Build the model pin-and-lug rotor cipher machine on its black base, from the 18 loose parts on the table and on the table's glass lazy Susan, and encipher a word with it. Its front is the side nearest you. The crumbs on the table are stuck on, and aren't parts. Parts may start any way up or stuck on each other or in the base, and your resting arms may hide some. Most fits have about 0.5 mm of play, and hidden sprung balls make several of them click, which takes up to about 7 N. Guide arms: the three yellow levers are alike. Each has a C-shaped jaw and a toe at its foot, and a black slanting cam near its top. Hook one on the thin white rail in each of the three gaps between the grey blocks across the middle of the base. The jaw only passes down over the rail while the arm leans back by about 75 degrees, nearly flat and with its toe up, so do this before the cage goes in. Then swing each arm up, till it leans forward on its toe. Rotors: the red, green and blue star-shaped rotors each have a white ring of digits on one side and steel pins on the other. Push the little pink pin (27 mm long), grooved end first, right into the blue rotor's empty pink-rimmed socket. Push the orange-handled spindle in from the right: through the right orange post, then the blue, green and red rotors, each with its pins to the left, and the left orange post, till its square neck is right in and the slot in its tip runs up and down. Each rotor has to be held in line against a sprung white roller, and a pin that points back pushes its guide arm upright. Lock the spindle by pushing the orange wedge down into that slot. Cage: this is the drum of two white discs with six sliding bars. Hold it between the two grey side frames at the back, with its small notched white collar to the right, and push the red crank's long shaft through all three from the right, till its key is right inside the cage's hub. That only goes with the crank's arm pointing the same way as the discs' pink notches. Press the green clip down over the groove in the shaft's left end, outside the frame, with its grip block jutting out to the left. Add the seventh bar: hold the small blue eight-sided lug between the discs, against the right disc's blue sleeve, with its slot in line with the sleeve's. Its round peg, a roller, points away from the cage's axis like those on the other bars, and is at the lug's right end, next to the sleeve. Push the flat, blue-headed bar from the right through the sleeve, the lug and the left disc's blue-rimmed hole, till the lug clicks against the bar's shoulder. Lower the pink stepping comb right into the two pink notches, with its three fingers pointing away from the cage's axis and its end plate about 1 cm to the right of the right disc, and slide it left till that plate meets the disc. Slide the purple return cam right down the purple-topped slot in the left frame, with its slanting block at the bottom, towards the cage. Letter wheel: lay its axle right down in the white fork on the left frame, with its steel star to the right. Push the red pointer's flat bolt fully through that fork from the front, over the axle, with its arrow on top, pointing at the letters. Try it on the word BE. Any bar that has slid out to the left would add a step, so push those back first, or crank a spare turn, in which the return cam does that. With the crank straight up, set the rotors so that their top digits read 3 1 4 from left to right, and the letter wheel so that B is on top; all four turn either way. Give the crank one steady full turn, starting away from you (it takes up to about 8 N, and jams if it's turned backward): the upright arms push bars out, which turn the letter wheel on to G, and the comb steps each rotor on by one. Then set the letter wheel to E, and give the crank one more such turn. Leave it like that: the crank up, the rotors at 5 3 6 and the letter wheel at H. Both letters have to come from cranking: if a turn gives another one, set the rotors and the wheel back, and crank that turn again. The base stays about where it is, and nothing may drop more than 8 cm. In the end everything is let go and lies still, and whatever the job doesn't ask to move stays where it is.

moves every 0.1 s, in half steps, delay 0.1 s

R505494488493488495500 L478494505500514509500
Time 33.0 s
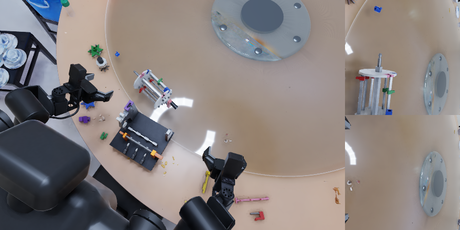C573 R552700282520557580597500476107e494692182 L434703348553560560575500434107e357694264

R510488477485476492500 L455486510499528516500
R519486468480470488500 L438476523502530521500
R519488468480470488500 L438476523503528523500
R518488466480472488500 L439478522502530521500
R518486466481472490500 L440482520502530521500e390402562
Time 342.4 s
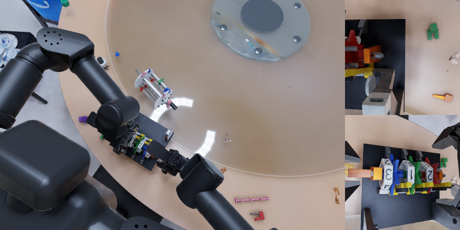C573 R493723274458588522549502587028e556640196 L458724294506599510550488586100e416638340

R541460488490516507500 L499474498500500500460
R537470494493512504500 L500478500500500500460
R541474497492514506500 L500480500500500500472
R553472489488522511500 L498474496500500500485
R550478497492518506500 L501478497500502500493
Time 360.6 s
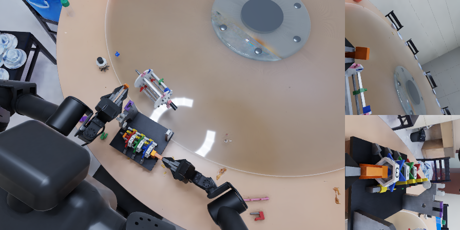C573 R495731273422542545550499587000e553648192 L456692338544521587573548452009e353677316

R536488479
R527478495507490492540
R509466513514478484540
R495452534518474479536
R492450540518474479517
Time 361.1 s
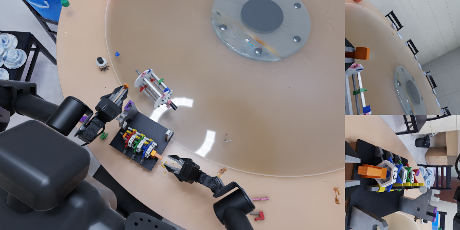C573 R498723275421548538536486592040e554645192 L456692338544521587573548452009e353677316

R485442549521474480506
R478440554520474478500
R473434561520472478500
R469432566521472480500
R466430569521472480500
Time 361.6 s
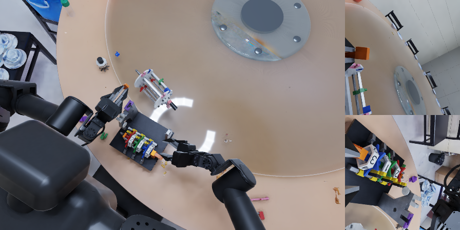C573 R492709289423557527508466594043e556644201 L456692338544521587573548452009e353677316

R463430571520472478500
R460428575520472478500
R460428575521472480500e499528577
R458432576521472480500e493528587
R456434577519474481500
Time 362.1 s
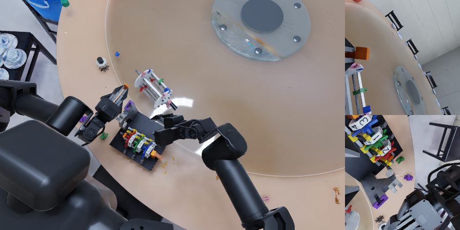C573 R483694305428567520480453586043e556647217 L456692338544521587573548452009e353677316

R458438576518472479500
R460440575520472478500
R460446570520474478500
R462450565520474478500
R467462553518474482500e468494582
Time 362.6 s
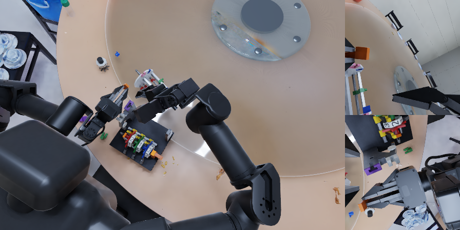C573 R472679324439578516449446567043e551648242 L456692338544521587573548452009e353677316

R474474541514480484500e471498565
R481482532510486488500
R488486520507490492500
R490492516505492493500
R489498514503492494500
